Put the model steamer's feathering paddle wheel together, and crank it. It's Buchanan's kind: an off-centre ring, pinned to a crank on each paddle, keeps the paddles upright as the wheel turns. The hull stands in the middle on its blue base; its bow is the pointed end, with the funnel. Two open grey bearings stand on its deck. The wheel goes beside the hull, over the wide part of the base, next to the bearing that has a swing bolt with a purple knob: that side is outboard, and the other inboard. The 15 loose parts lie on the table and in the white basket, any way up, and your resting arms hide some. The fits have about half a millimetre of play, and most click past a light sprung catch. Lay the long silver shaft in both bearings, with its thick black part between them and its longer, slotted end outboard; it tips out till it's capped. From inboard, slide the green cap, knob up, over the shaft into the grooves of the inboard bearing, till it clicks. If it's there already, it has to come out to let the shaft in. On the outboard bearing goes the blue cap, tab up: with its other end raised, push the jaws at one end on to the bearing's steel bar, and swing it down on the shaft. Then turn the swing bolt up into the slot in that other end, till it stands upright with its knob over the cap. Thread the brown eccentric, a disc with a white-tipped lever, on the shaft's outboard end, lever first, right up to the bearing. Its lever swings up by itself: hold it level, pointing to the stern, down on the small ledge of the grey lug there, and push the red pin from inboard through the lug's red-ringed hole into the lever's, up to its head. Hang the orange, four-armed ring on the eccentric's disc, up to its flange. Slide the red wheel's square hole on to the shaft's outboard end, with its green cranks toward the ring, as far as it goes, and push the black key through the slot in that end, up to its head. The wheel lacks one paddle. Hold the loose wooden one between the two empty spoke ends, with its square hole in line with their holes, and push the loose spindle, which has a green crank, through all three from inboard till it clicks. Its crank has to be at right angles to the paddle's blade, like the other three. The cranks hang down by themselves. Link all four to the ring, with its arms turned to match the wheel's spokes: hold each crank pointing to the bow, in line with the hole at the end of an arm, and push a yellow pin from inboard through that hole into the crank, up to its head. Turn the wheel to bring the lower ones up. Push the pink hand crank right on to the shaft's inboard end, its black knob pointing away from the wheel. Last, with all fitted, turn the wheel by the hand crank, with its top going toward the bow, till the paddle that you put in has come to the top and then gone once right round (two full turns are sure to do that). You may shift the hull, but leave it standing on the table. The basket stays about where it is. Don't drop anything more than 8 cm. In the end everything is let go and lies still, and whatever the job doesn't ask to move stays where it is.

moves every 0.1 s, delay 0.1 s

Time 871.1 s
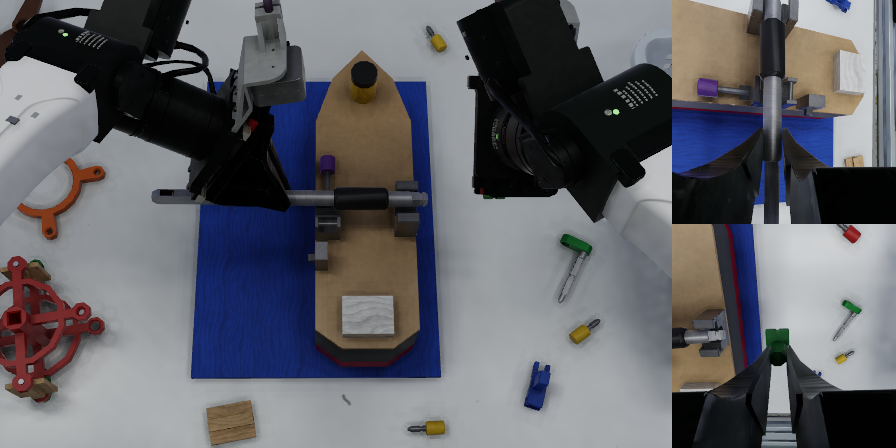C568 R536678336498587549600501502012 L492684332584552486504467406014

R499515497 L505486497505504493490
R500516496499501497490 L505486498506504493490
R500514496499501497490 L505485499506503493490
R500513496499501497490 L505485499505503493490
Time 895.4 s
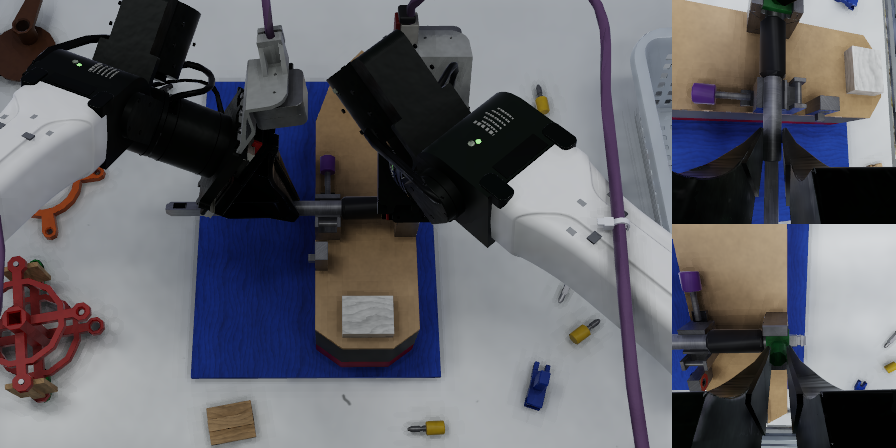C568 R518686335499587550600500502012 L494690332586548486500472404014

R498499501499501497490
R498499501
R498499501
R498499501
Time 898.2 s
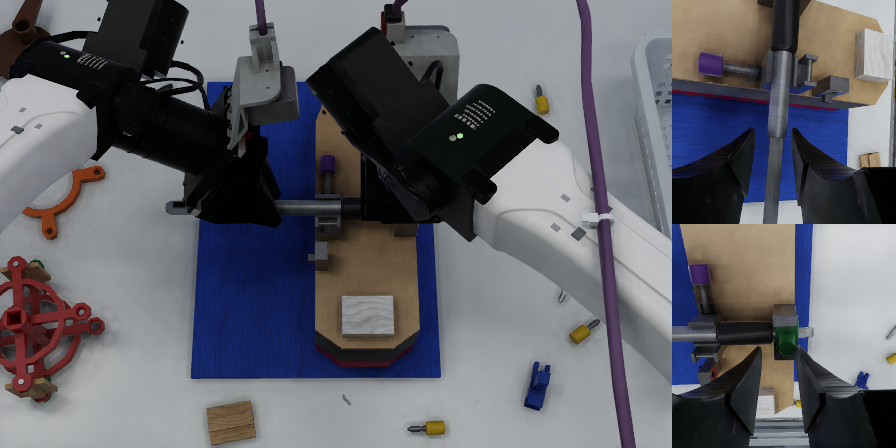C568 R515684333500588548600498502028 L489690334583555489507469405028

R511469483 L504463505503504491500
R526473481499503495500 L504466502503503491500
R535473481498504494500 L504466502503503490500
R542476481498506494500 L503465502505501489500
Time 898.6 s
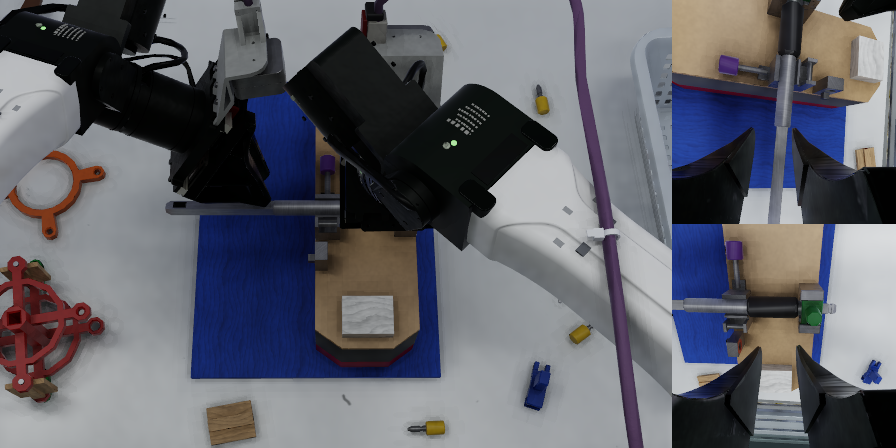C568 R511678329495588547600503505028 L487685336583555490509469405028

R546479481498506494500 L501460504506500487500
R554487478496508493500 L498456505510497485500
R561496475493509493500 L495453503511494482500
R567511472490511492500 L495458499512493480500
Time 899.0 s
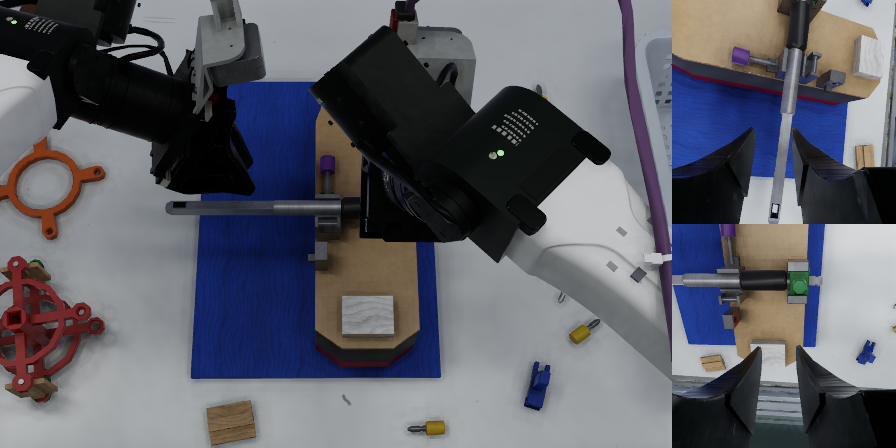C568 R514671323493589545600507502028 L483681337584554496514472405028

R570522471488512491500 L497462498512493479500
R564524474489511491500 L501466499512495480500
R559526474489510492500 L503469499513497480500
R557528474490510494500 L502470497513497480500
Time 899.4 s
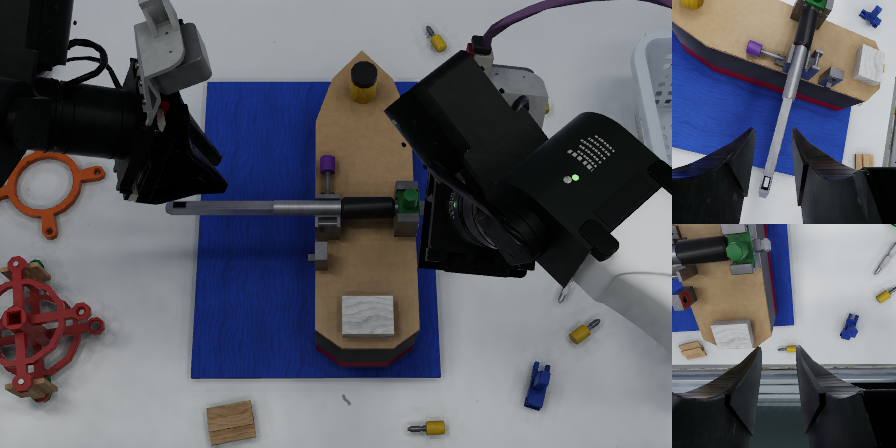C568 R527676316496593537600507493028 L477677336588547512525476406028

R552526477492509494500 L503471495513499481500
R549528477492510495500 L502471492514500481500
R544528478493509496500 L502471491515501482500
R538525482494508495500 L505473492514503484500
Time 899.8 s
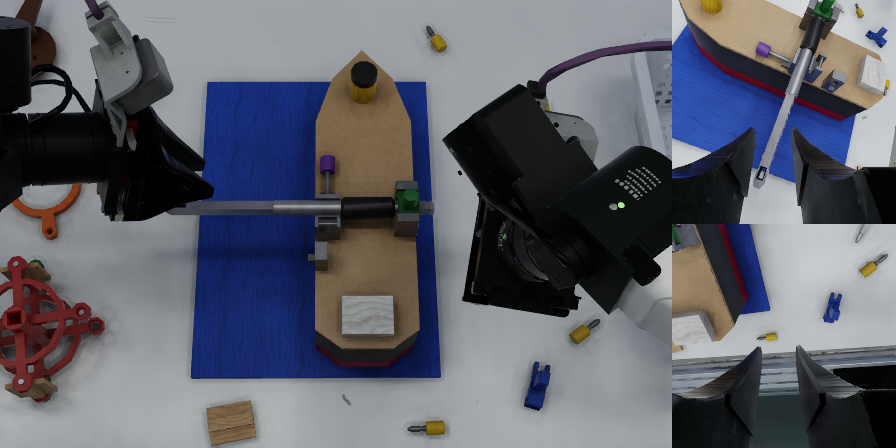C568 R537684308498596527599506484028 L473677334590536525534478408028

R538526481494508495500 L504475489514504485500
R536527482495508496500 L504476488515505486500
R538532480494508496500 L502481483514505486500
R538533479494508495500 L501482481514505487500
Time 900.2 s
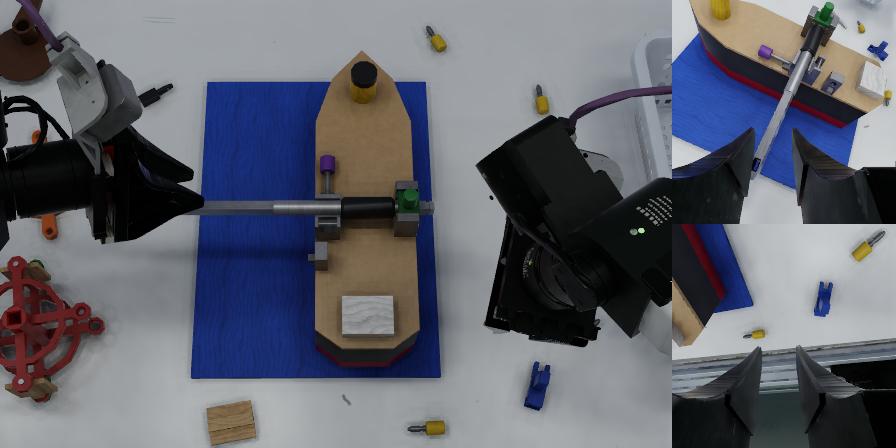C568 R541690304498598522598507479028 L471677332591529531537480409028

R533531482495507495500 L503483482514505488500
R529529484496506495500 L504484483514506489500
R526522488497504495500 L506482487513507491500
R524520490498504495500 L506484488512508493500
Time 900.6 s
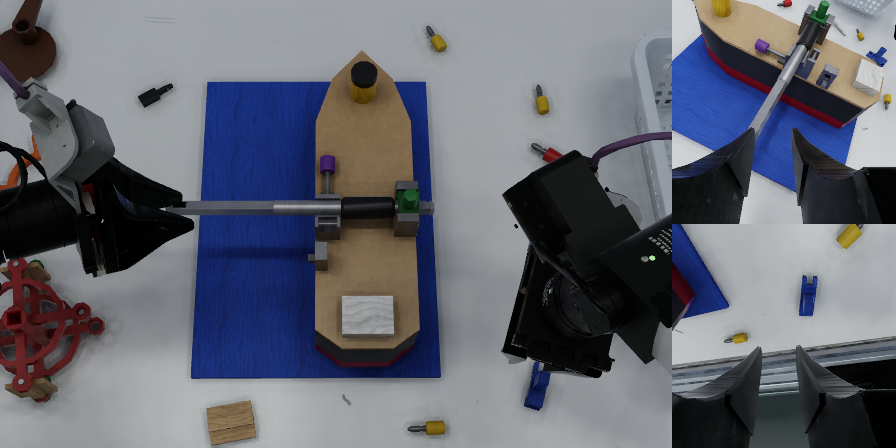C568 R546698299498599517596507474028 L468679328591521537540481411028

R524518492499503495500 L506485489512508494500
R524517491499503494500 L507487488511509495500
R524516491498503493500 L507490488510509495500
R523514492498502493500 L507490489509509495500
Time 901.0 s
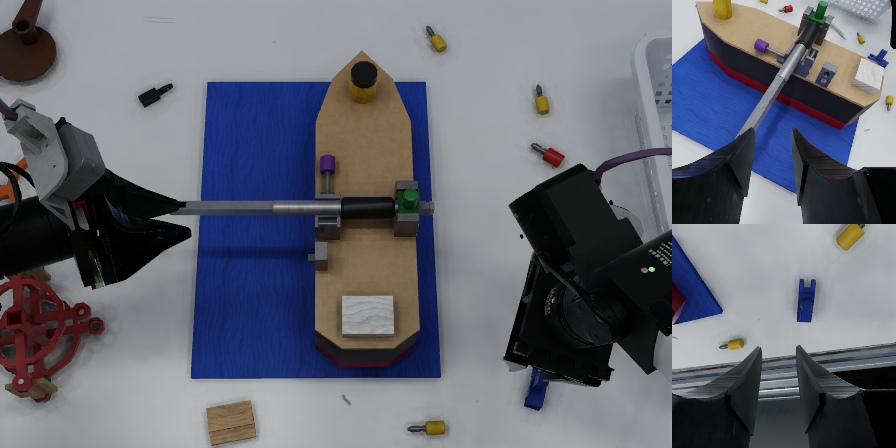C568 R546701298496599517596508473028 L468680326591517538541483410028

R523514492498503493500 L507491489509509496500
R524514491498503492500 L507493490508509496500
R524514491497503492500 L507494491508509497500
R524512491498502492500 L507494491508509497500
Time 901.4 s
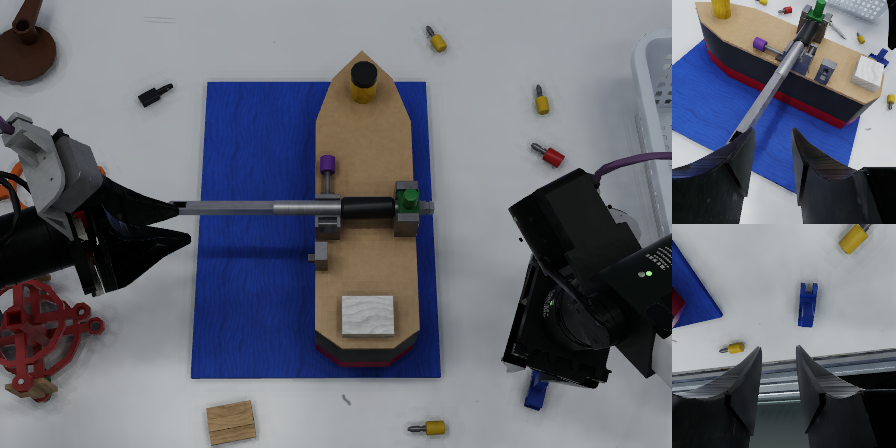C568 R546703298495598517596509472028 L467682325591515539541485410028

R524511491498502492500 L507494492506509497500
R524510490497502492500 L508494492506509497500
R524510490497502492500 L508492492506509497500
R524509491497502492500 L508492492506509497500
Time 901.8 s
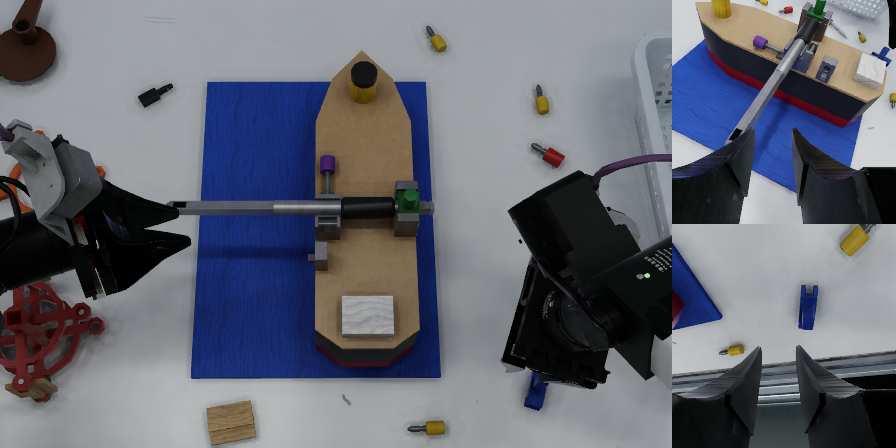C568 R546704299495598517596510472028 L467683325591515539541486410028

R524509491497502492500 L508491492505509498500
R524509491497502492500 L508491492505509498500
R524509490497502492500 L508491492505509498500
R525509490497502491500 L508491492505509498500
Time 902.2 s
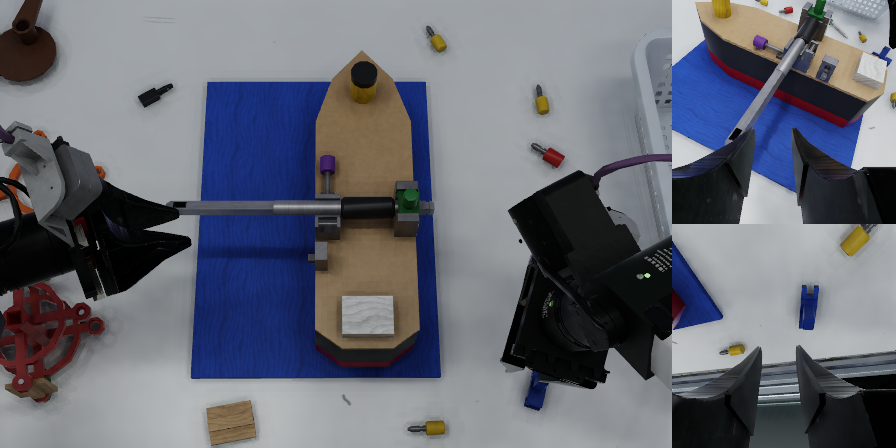C568 R546704298495598517595509472028 L467683325591514539541486410028

R522508491498502492500 L508491492505509497500
R520505493498501492500 L508491492505509497500
R520505493498501492500 L508491492505509498500
R520505493499501492500 L508491492505509498500
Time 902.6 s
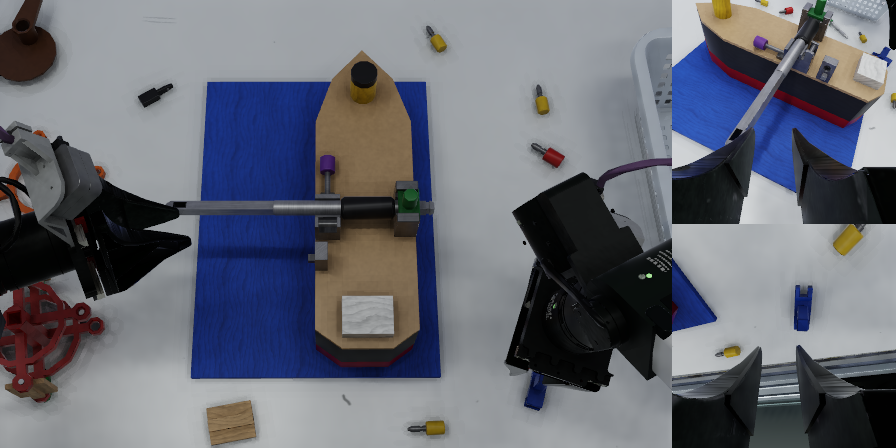C568 R547705298496599516595509471028 L467683325591514539541486410028

R519505493499501492500 L508491492505509498500
R520505493499501492500 L508492492505509498500
R520505493499501493500 L508491492505509498500
R520505493498501492500 L508492491505509498500
R519505493498501492500 L508491491505509498500
R519505493499500493500 L508491492505509498500
R519505493499500493500 L508492491504509498500
R500500500500500500500 L500500500500500500500
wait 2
R505500500 L503497497502503499500
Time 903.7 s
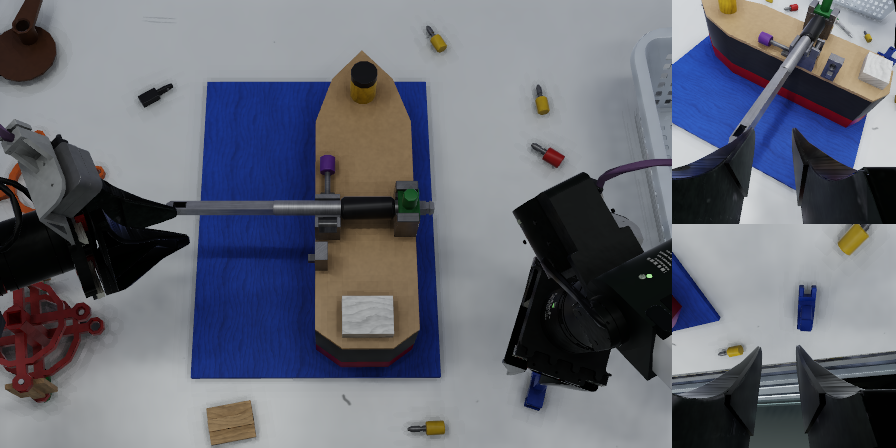C568 R546705298494598516595511470028 L466684326590516542544485411028

R507501499500500497500 L505495496503505499500
R507501499500500497500 L505494496503505499500
R507501499500500497500 L505494496503505499500
R507501499500500497500 L505494496503505499500
R507501499500500497500 L505493496504505499500
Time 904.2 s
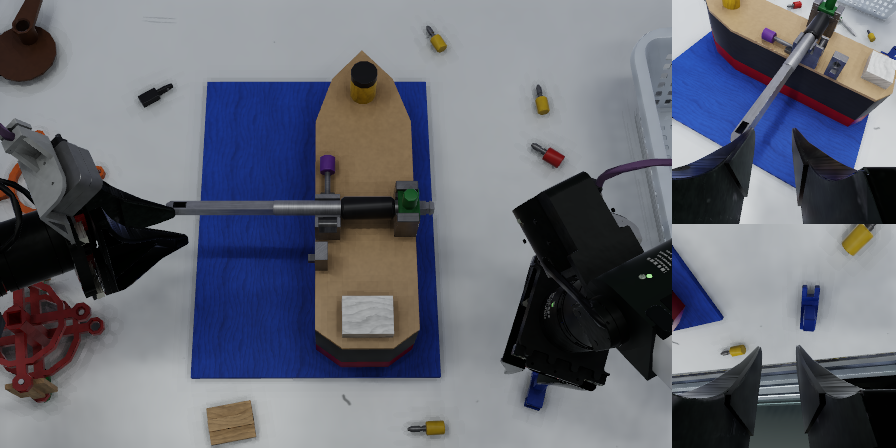C568 R546705298493598516595511470028 L466684326589517542545484412028

R507501499500500497500 L505493496504505499500
R507501499500500497500 L505493497504505499500
R507501499500500497500 L505493497504505499500
R506501499500500497500 L505493497504505499500
R505501498 L505493497504505499500
R504501498 L505493497504505499500
R504501498 L504493497504504499500
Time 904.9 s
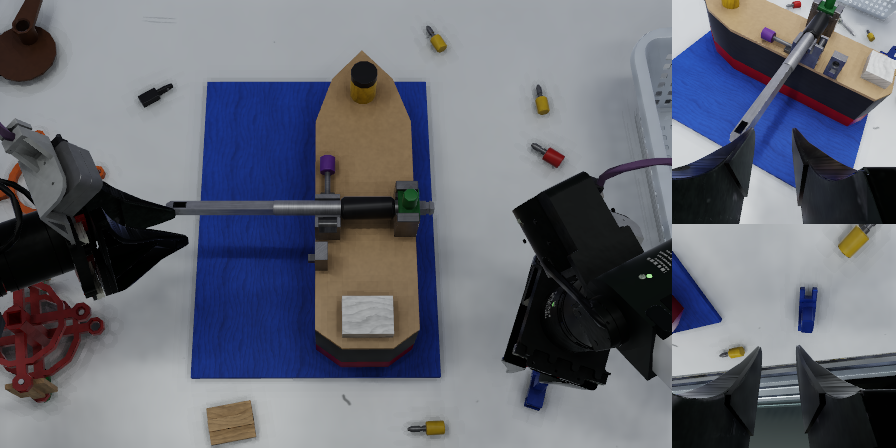C568 R546705299495598517595510470028 L466684326589517542544484412028

R503500498 L504494498504504499500
R503501498 L503495499503503499500
R503500497 L502496499503502499500
R503500498 L502497500
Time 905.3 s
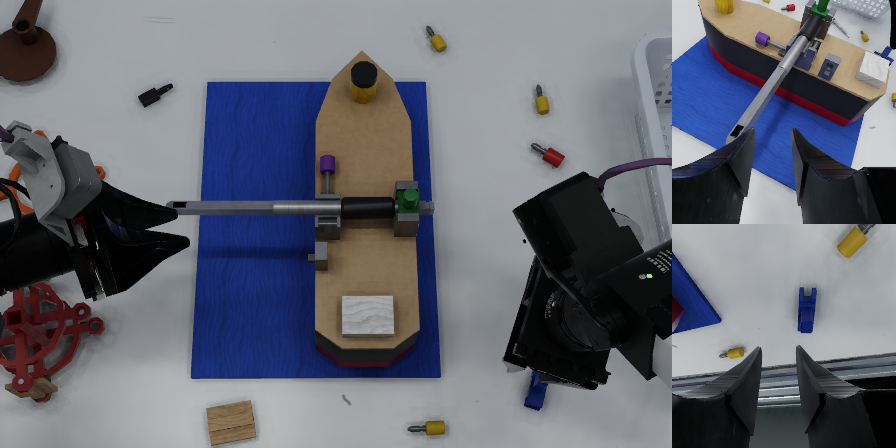C568 R546705299495598517595510470028 L467683325590515540542485411028

R503501497 L501498500
R503500498
R503500498
R503501498
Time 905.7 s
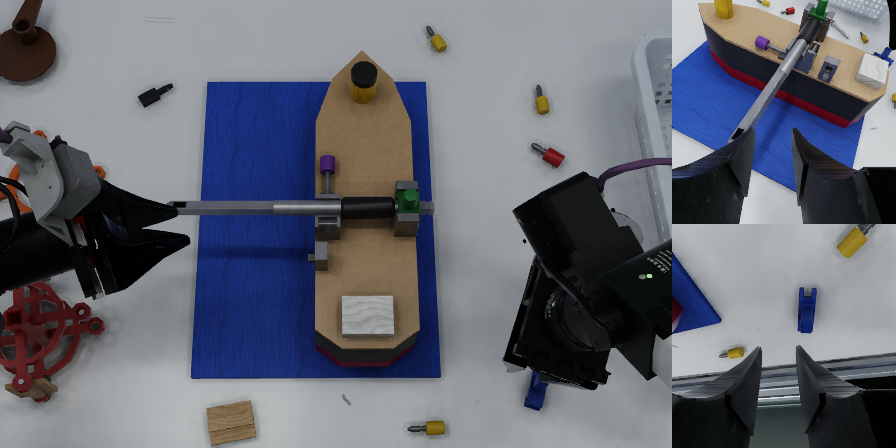C568 R546705299495598517595510470028 L467683325591514540541487410028

R503500498
R503500498
R503500498
R503500498
R502500498
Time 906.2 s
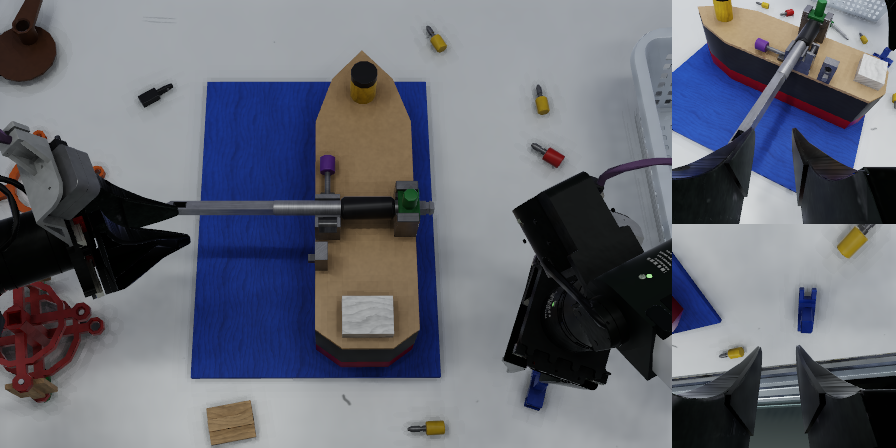C568 R546705299495598517595510470028 L467682325591513539541487410028

R502500498
R502500498
R503500498
R503500498
R503500499
R507500498499500496500
R512499497499500494500
R515502495498500492500
R517504494497500491500
R517507495497499491500
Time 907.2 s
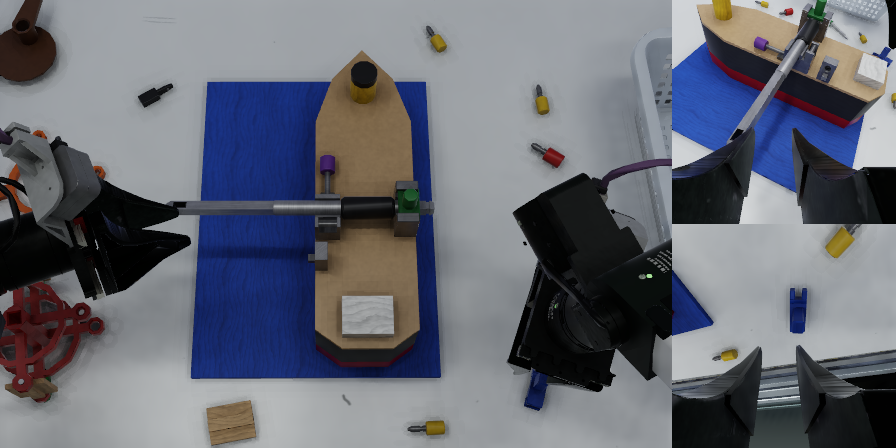C568 R549705298500599517595506470028 L467683325591514539541487410028

R517510494496499491500
R515515495496499493500
R513519495496499494500
R511519494496499495500
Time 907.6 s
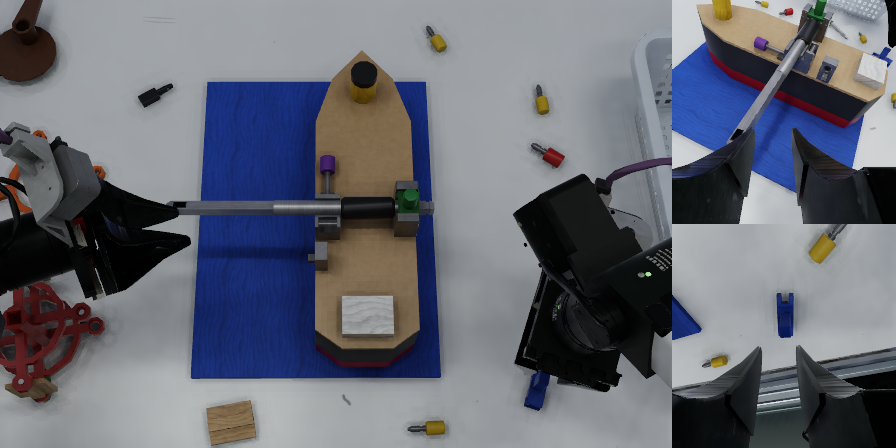C568 R551706298504599516595501470028 L467683325591514539541487410028

R509518496497499496500
R506516499498499498500
R505517500
R505515500
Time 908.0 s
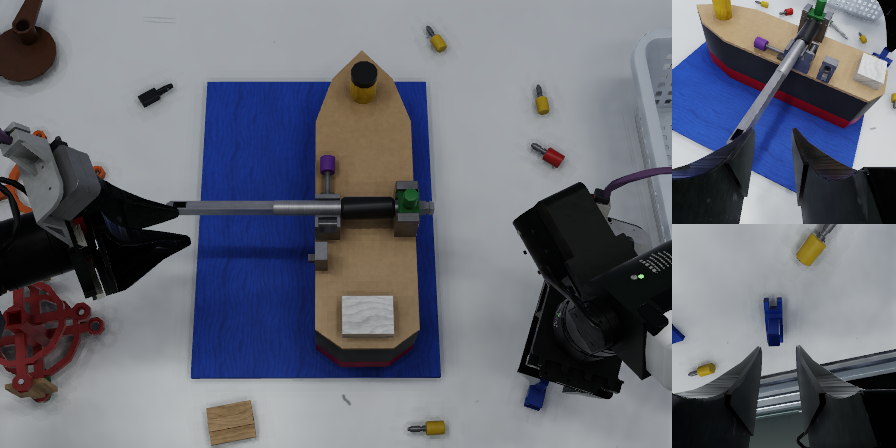C568 R553710297506599514595498470028 L467683325591514539541487410028

R504514500
R504514500
R504514499
R505514497
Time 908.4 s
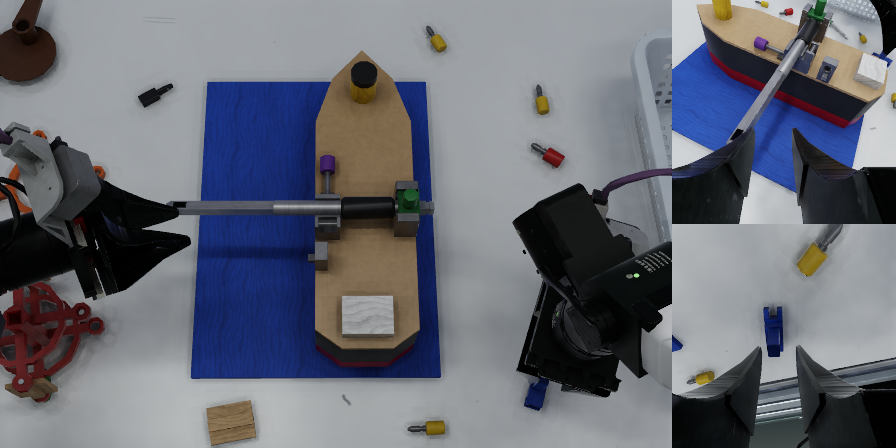C568 R553711298506599514595498470028 L467683325591514539541487410028

R504511497
R504509497
R504508497
R504508497
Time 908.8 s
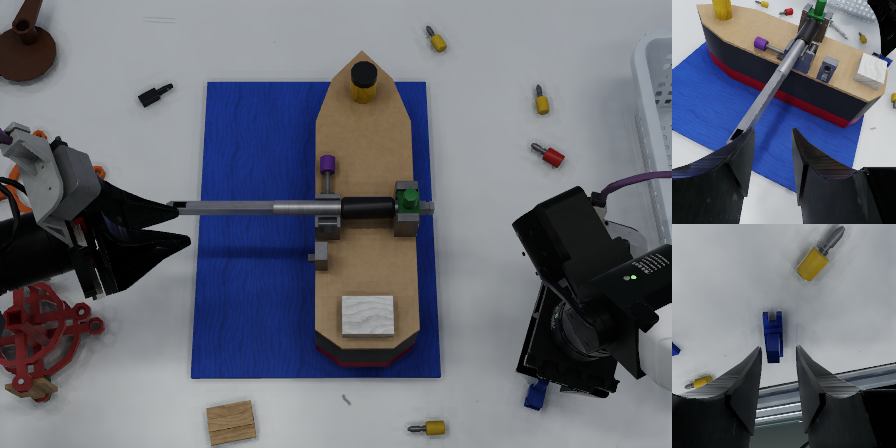C568 R553713298506599514595499470028 L467683325591514539541487410028

R504508497498500498500
R504507497
R503505498
R503505498
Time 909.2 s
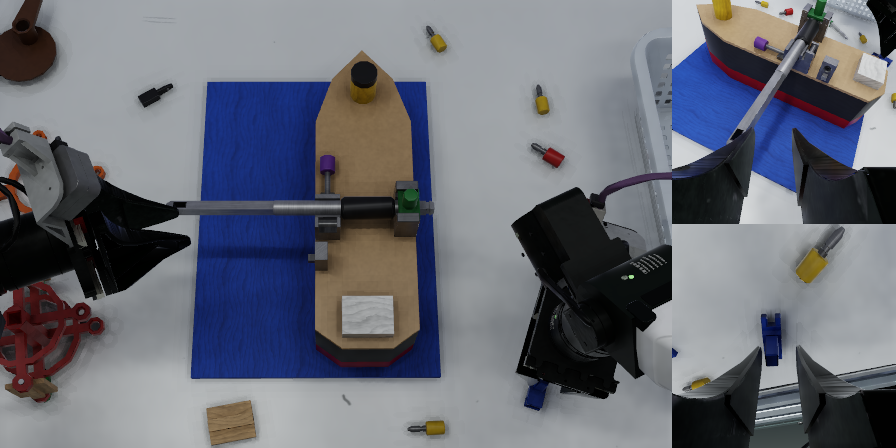C568 R553713297506599514595498470028 L467683325591514539541487410028

R503504497
R503505497
R503505497
R503504497
R503504497
R503504497
R503504497
R503504497
R503504498
R502503499
R501502500
hold
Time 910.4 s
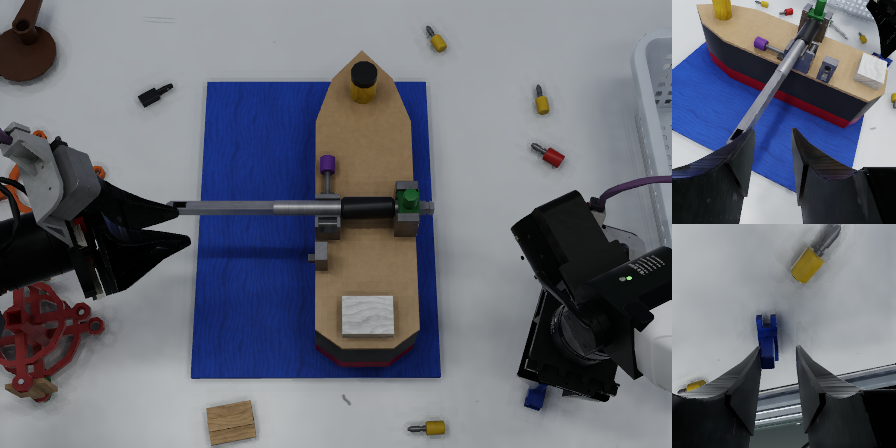C568 R554714297507599513595497470028 L467683325591514539541487410028

hold
hold
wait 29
R500500500500500500472
R500500500500500500472
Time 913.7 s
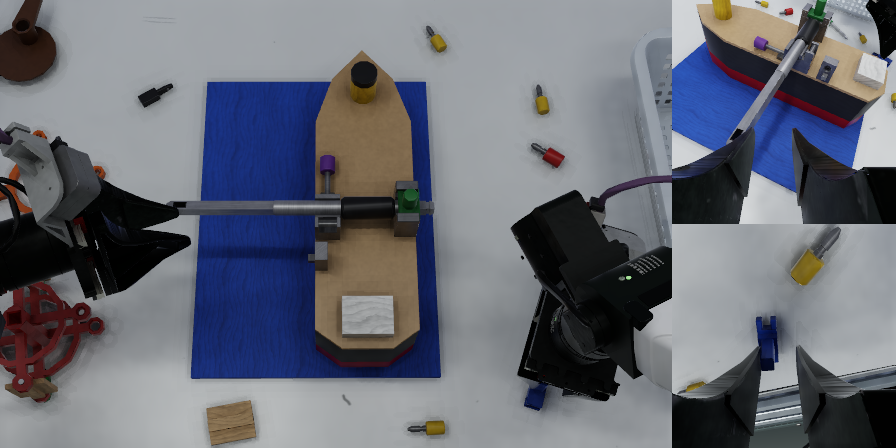C568 R554715297508599513595497470023 L467683325591514539541487410028

R500500500500500500482
R499500500500500501491
R499500500500500501491
R499500500500500501491
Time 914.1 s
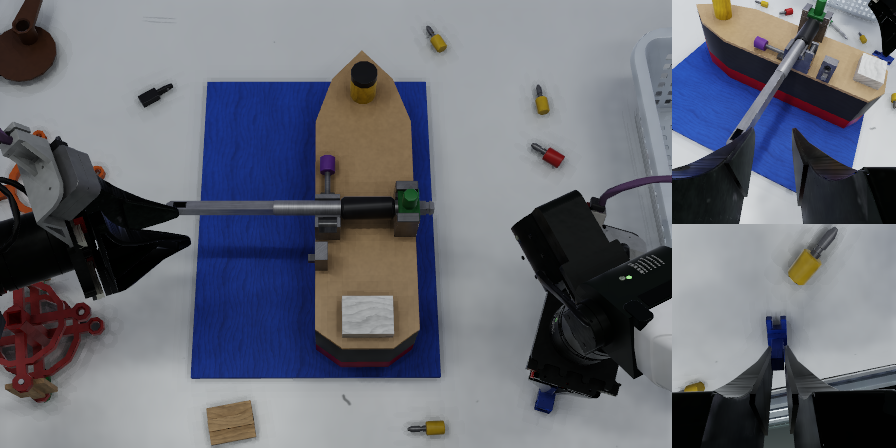C568 R554715297508599512595496470009 L467683325591514539541487410028

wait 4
R500493500
R501486500500500499491
R500479500
R499473502
R496462505503498501491
R494456506504497501491
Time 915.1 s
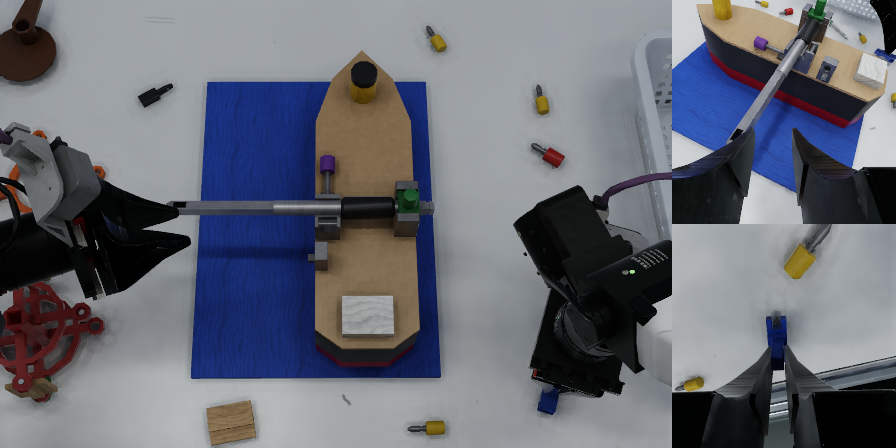C568 R555712297509599511595495470009 L467683325591514539541487410028

R492450508505495502491
R490448510506493502491
R486448514508491501491
R483447517509488501491
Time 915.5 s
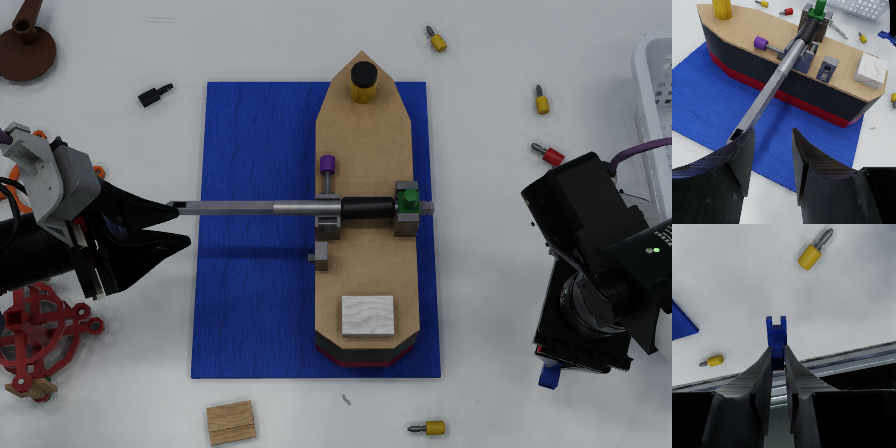C568 R552701301506598516596499472009 L467683325591514539541487410028

R477446523512487500491
R475447530515486499491
R472453534517487497491
R470458537517488496491
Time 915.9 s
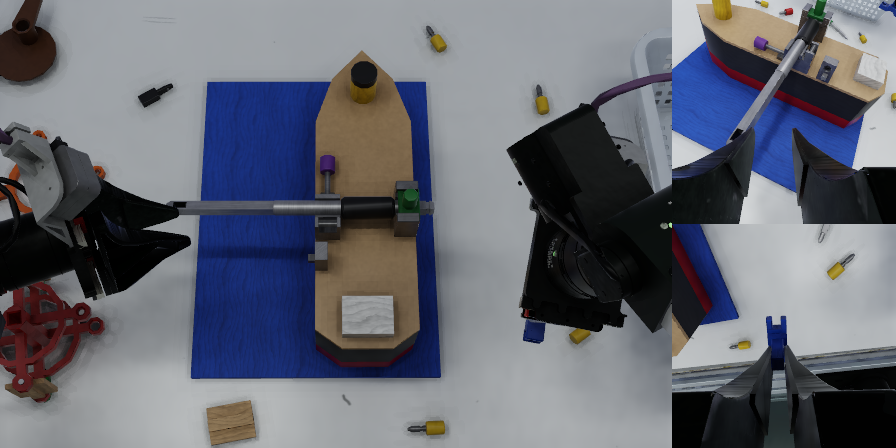C568 R545686309501596529599504484009 L467683325591514539541487410028

R469464537517491495491
R468467537518493496491
R473472533517495497491
R470474533518496498491
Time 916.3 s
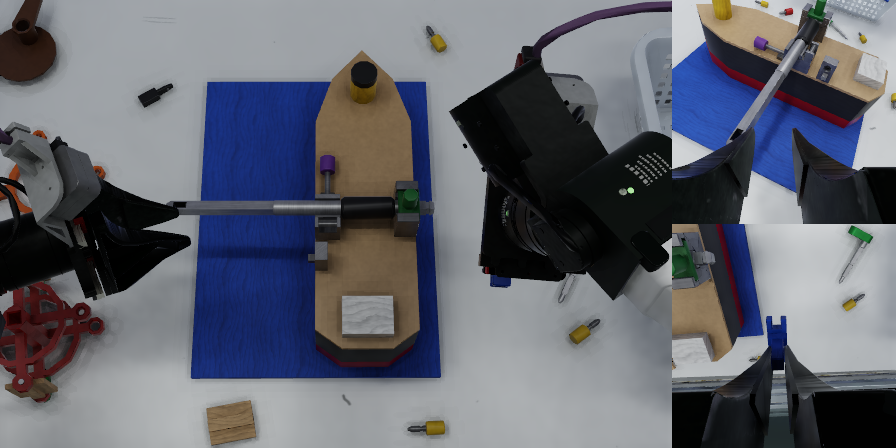C568 R536678318501591541600501495009 L467683325591514539541487410028

R467473536520497499491
R466474535519498499491
R461476535520499500491
R459477535521499501491
